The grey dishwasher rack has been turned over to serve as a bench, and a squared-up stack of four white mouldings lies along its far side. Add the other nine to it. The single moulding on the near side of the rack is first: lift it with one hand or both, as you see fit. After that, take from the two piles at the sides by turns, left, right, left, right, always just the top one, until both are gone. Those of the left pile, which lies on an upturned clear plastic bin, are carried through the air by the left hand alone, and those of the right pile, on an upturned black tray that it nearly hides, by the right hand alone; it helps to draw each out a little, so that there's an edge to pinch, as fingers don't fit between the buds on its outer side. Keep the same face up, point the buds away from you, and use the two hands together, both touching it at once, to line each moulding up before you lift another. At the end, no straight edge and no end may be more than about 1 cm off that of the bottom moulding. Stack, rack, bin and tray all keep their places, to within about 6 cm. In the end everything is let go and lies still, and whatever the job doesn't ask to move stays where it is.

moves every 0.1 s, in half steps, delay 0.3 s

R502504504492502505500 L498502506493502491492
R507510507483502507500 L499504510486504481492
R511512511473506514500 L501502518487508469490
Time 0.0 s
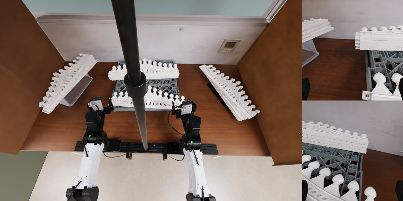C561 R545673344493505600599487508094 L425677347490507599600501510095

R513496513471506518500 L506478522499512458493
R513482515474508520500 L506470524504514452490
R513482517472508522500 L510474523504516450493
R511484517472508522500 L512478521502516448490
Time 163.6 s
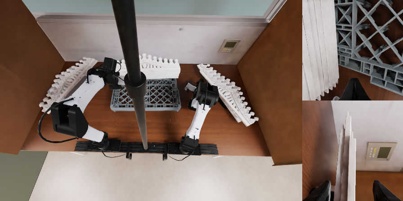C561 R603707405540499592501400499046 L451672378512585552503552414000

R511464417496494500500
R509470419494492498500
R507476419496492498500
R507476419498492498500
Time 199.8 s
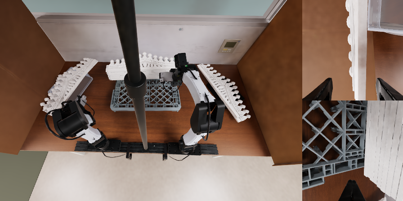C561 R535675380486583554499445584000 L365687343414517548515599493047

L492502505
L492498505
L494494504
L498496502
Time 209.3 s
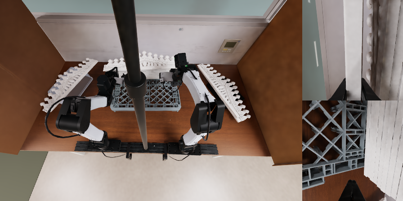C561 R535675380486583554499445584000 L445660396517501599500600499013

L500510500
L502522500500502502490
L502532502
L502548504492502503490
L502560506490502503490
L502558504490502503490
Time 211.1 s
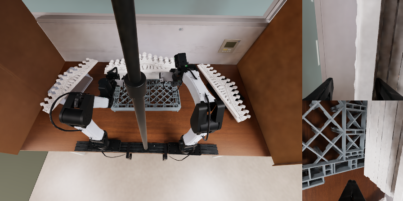C561 R535675380486583554499445584000 L445665396517499599502600501045

L504486452486500503500
L500486472472498502500
R498502504 L497474488472496500493
R499502508498500500500 L498448502478494498493
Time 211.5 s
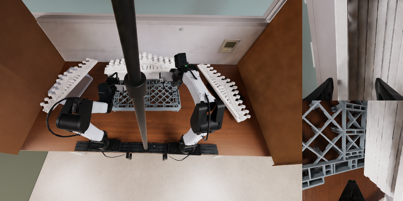C561 R535675380486583554499445584000 L446671388518506598500600493045

R500508520494500500500 L498442506478494496491
R499512532492500499500 L498446506476494496495
R496514545492498499500 L499448508476494496492
R496518546490498499500 L499450508476494496494
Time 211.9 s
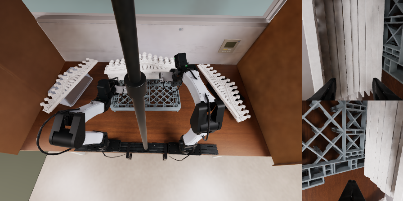C561 R535675379486583554499446584000 L446675384518534592497594466038

R496518546492498499500 L497452508476492496490
R496518548492498501500 L497460510472492496493
R497518542492498501500 L497472512468492497491
R499516540492498501500 L497474512468494497494
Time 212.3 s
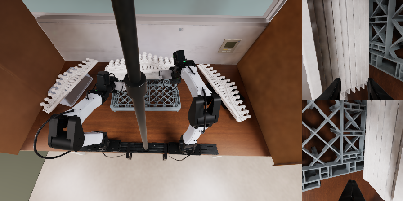C561 R535677384487586550499450587000 L446673383516555582497583444027

R500512528 L499474512468494497491
R500508522 L501476512468496497493
R501506514 L501476512468496497493
R501506514 L501480510468496497500
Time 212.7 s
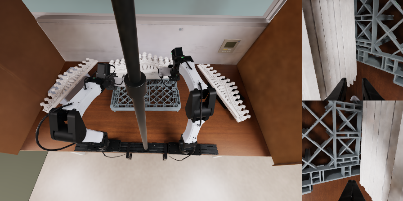C561 R534679389487588546498454589000 L445672383514574565498566425016

R503508512 L499480516478496496500
R503508512 L499484518488496495500
R501508508 L498492522496496494500
R498504506 L498496526
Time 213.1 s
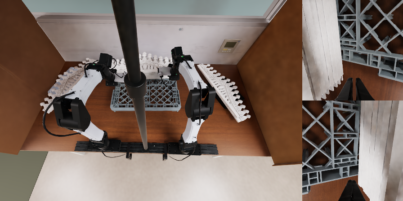C561 R534679390488588546498454589000 L446672383513588545498546411005

R496502502 L498500526
L498498524
L498494524506498498496
L498492528506498498500
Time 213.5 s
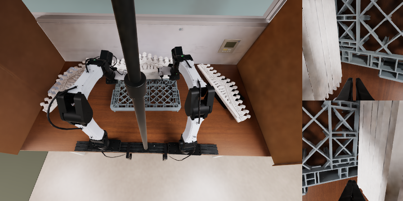C561 R534680391487588545498455589000 L446673385513591540499541409005

L496492528506498498500
L496494526506498498500
L496490522506498498500
L497486518506498498500
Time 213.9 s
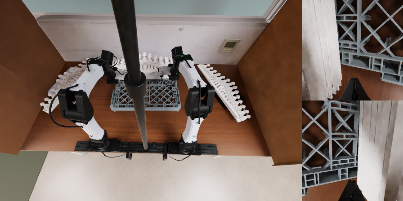C561 R534680391486588545498455589000 L446675387513591540499540408000

L499484516506498498500
L499484516506498498500
L499484516506498498500
L499484516506498498500
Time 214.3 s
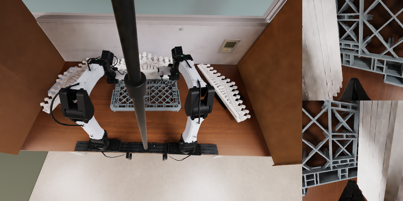C561 R534680391486588545498455589000 L445676388513591539499540408000

L499488512
L498492506
L498498504
hold
hold
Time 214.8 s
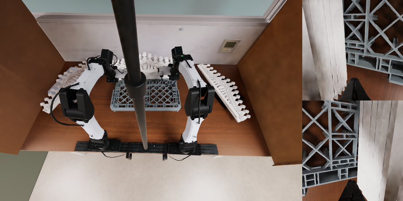C561 R534680391486588545498455589000 L445675389513590541500542409000

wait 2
R501494510506500500500 L501492510506500500500
R500486520510500501500 L499484518510500501500
R500480528514500501500 L498478526514498501500
R501474534518500501500 L496474530516498503500
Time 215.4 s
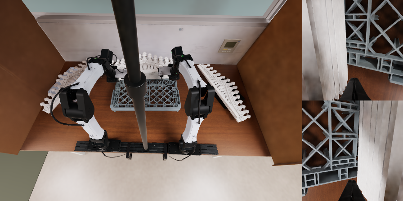C561 R534680392486588545498454589000 L445674390514590542501542409000

R499470538520500500500 L495474533518498503500
R499466540520502498500 L493472537518498505500
R499466538520502498500 L493472535516496505500
R499464540520502498500 L490474531517496507500
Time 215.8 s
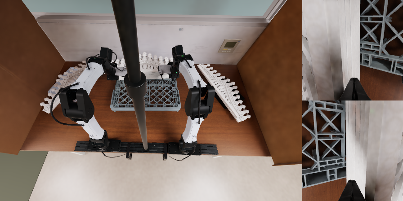C561 R534677396486584552499447585000 L446671394515586549501550413000

R500472528516502499500 L492482519511496507500
R502478520510502497500 L491492509504498506500
R503484512506502498500 L492496503502498506500
R503484510506502498500 L492498503502498506500
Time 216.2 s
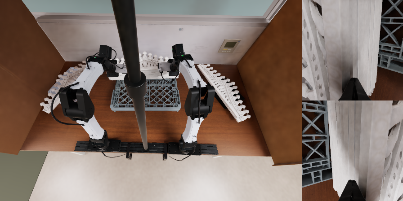C561 R533675401485580559499441580000 L446667400515581557502558418000

R503484510506502498500 L492498503502498506500
R503484510506502498500 L492498501500498506500
R503484510506500498500 L494498500
R500488506 L496498500
R500496504
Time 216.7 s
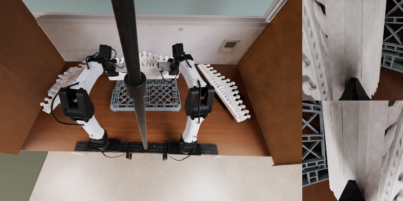C561 R533674402485579560500439579000 L446666400514580558502558419000

hold
hold
hold
hold
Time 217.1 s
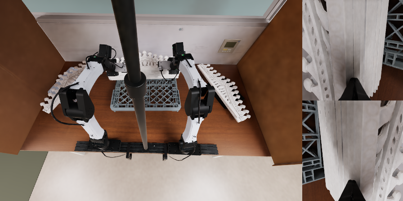C561 R533672403485577562499438578000 L445666401512580559502559419000

hold
hold
hold
hold
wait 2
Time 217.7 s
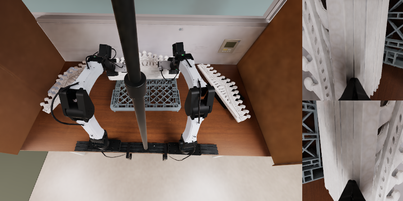C561 R534672403486577562499437578000 L444666401511580559502559419000

R501500484 L501502486
R500500470 L502502474
R514504455502504500514 L504502454
R527502438504506502506 L505500433
R552496448512512503500 L512490431500500498500
R577496462518518505500 L519486436500500498500
R584506469516518505506 L519494440496498496500
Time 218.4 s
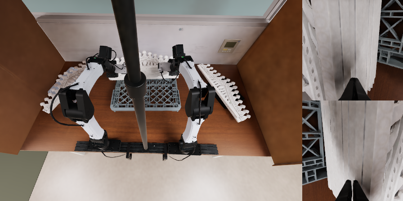C561 R534675401486577562499437578006 L444668397511581557502557418000

R582518469514518503509 L519502440494498497500
R580520471516516503507 L519502438492496497500
R576518472516514503500 L519500440494496497500
R576520474516514503505 L516498449496496496500
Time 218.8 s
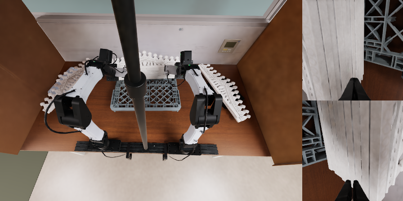C561 R546674399492569572507428569007 L447666389512582556500556417000

R572520478518512503505 L512500453496494496500
R566522479516510503500 L510502455496494496500
R565526481516510503506 L505502465496496496500
R565526485520510500506 L502502476
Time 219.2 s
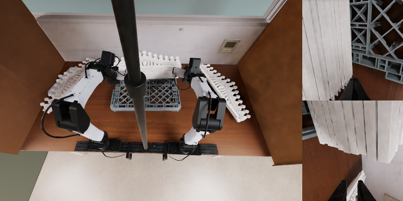C561 R562677400502558581513419558015 L450666382513584553499553415000

R561530485518508501500 L501502482
R559544489516508499507 L501502484
R560556497514510497507 L501502484
R554570500508508497500 L501502484
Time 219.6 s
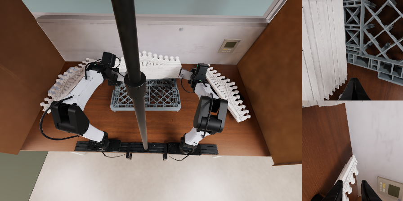C561 R576678401511544589516411542021 L451666380513585551500552414000

R552580504508510495507 L501500486
R553576512511512493507 L501500490
R547574510508512495500 L502502494
R543582517505514494506 L502504496
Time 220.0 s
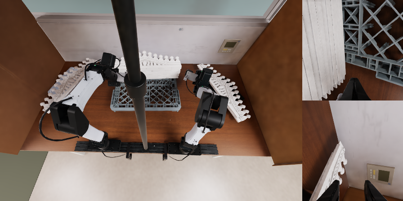C561 R588680405520528594514404526030 L451666379513585551501551414000

R544576526509516491506 L502502498
R540570529507516491500
R534560543509518491500
R525542556517520491500
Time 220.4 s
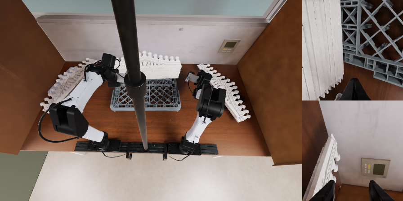C561 R595687411527515595509401513039 L451666378513585551502551414000

R519542559515518491500
R503552562509516493500
R497548566510514495500
R497536556510510497500
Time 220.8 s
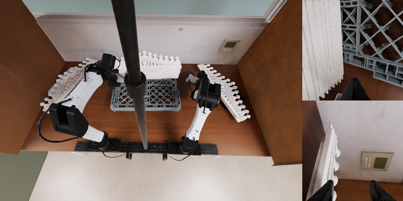C561 R603696419537504593503400503040 L451666377513585551502551414000

R504534552504508500500
R512532553
R509522539
R505526538
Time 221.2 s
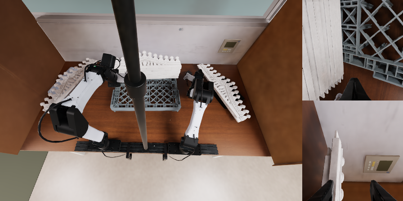C561 R604704430542497591500400496040 L451666377513585551502551414000

R505528538
R505528536
R502526530
R502522526
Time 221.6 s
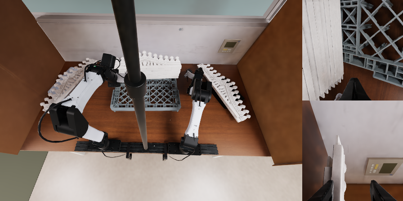C561 R607706437544495589499400495040 L451666377513585551502551414000

R502518524
R502516520
R499516514
R499518512
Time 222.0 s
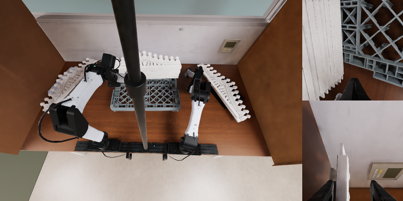C561 R608708442544495589499400495040 L451666377513585551502551414000

R499520514
R501520516
R499520516
R499518510
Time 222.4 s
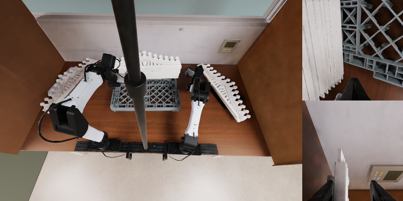C561 R609708445544495589499400494040 L451666377513585551502551414000

R496518504
R494518502
R494518502
R494518502
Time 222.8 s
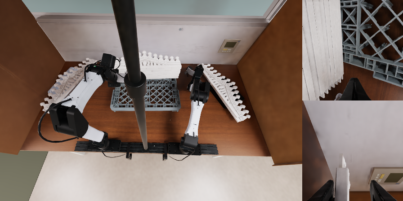C561 R610708447544495589499400495040 L451666377513585551502551414000

R494518502
R496514500
R496508500
hold
hold
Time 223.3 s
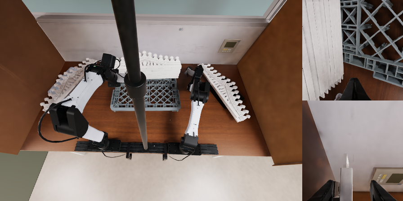C561 R610710447544496590500400496040 L451666377513585551502551414000

R496504498
R496504494
R496504494
R496504494
R496504494
R496504494
R496504494
R496502496
R498496498
R498494500
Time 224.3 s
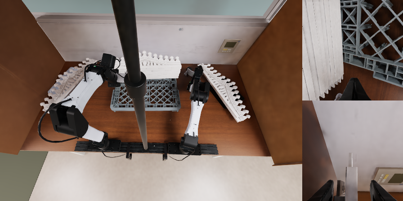C561 R610711447544497590500400497040 L451666377513585551502551414000

R498492500
R498492500
R498492500
R498490502
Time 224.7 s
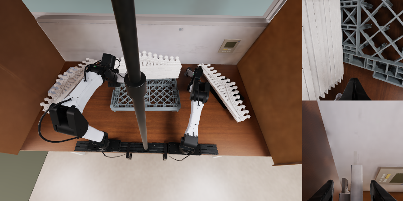C561 R609712446544498590500400498040 L451666377513585551502551414000

R498490502
R500490502502498498467
R500490502502498498467
R500492502502500500486
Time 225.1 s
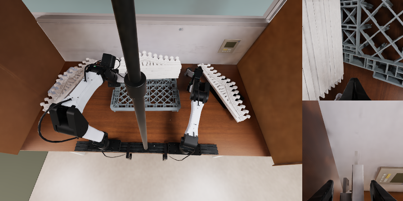C561 R609712446544498590500400498040 L451666377513585551502551414000

R500500502498500498495
R500500502498500498495
R500500502498500498495
hold
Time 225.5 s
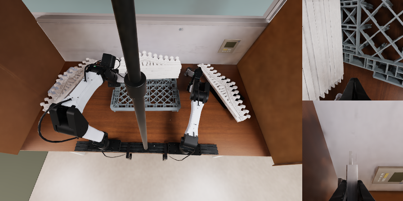C561 R609711446544496590500400496012 L451666377513585551502551414000

hold
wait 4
R500496500
R500496500
R500496500
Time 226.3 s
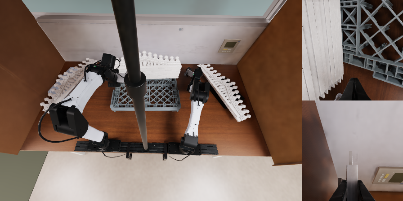C561 R609711446544497590500400497012 L451666377513585551502551414000

R500496500
R500496500
R500496500
R500496500
R500482500
R500466500498500496490
R500452500
R500440498501500492490
R500450498503500492490
R500454498503500492490
R500460498503500492490
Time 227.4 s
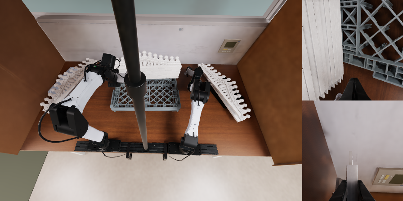C561 R609710446544500590501400500012 L451666377513585551502551414000

R500462498505500492490
R500462500505500492490
R500462500505500490490
R500464500505500492490
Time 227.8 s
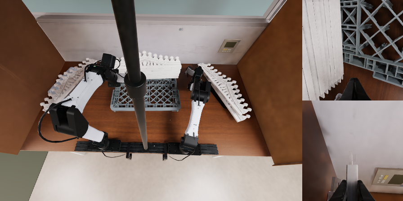C561 R609709446544501590501400501012 L451666377513585551502551414000

R500470500503500492490
R500484500
hold
R500508498
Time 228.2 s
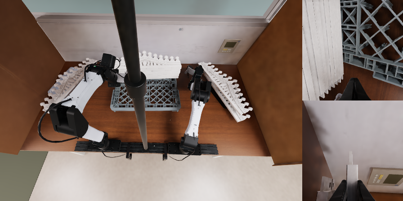C561 R609705446544499590499400499012 L451666377513585551502551414000

R500508498
R500506500
R500506500
R500504500
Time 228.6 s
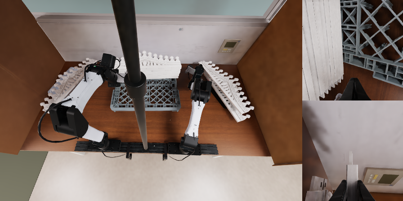C561 R609703446544497590496400499012 L451666377513585551502551414000

R500504500
R500504500
R500504500
hold
R503504486
R506504471
R508504455
R514488449
R516476451
R524474454
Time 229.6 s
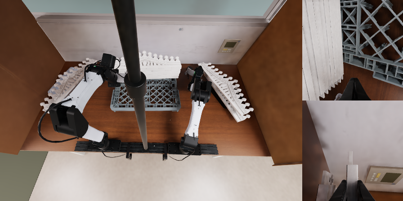C561 R608706443544499590497400500012 L451666377513585551502551414000

R527480460
R523490466
R520492470
R518492474502500502490
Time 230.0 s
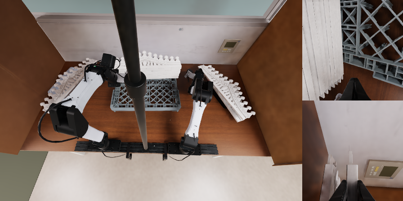C561 R608705436543498590497400499012 L451666377513585551502551414000

R520488476
R520486480
R519492486506502503490
R517498491509502507490
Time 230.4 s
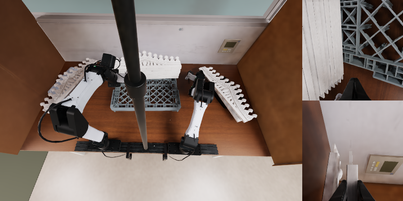C561 R608706431543499590497400500012 L451666377513585551502551414000

R515504493507502509490
R517512493503502508490
R517514493500502506490
R517514493
